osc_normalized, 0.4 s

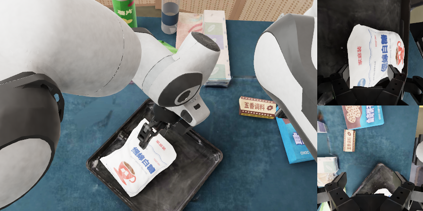R 328 -245 304, -1 1 -100, -100 -1 1, 85. L 291 19 77, -37 33 -87, -63 60 49, 70. Camera 41 -11 853, 41 2 -91, 5 -100 0

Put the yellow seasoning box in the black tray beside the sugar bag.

[0.000, 0.000, 0.000, 0.000, 0.000, 0.000, -1.00, 0.082, -0.047, 0.270, -0.006, -0.002, -0.008, -0.65]
